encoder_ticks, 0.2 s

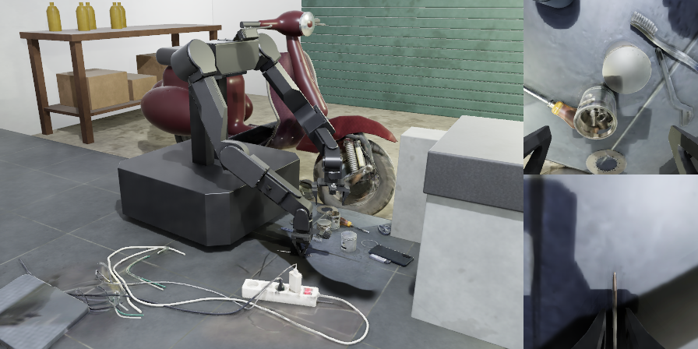R joints -28 -2 29 -29 -14 -1 55, 528 -100 12, 0 0 -100, 32 -95 0, 16. L joints 33 -20 -59 66 35 -19 -72, 519 120 133, -1 0 -100, -85 -53 1, 99. Torso joints 327. Base. Camera 1308 -1432 879, -55 76 -34, 81 59 0
1730,2023,2383,1720,1884,2042,2677,16,2424,1822,1372,2798,2442,1837,1227,99,327,0,0,2048

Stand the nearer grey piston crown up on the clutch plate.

1733,2019,2384,1727,1886,2035,2668,14,2424,1822,1372,2798,2442,1837,1227,99,327,0,0,2048
